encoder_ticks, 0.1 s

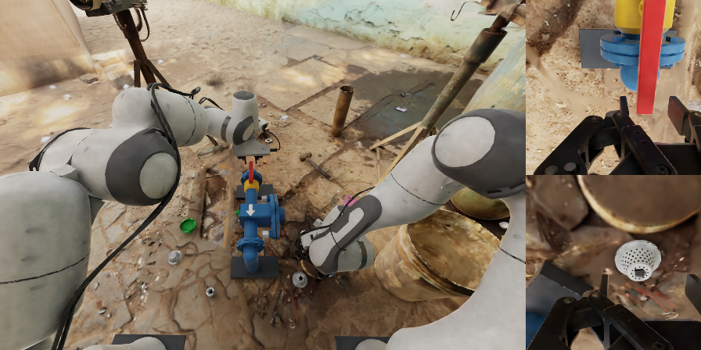R joints -19 42 24 -153 -11 179 -124, 282 -178 71, -24 25 -94, -71 -70 0, 76. L joints -13 48 -10 -82 11 134 -30, 704 53 252, 9 -1 -100, -4 100 -1, 44. Camera 60 -12 919, 64 1 -76, 1 -100 -1
1828,2525,2315,305,1922,4080,634,76,1905,2589,1935,1120,2175,3572,1704,44

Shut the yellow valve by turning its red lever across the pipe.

1828,2525,2315,305,1922,4080,634,77,1900,2621,1942,1137,2184,3588,1704,45
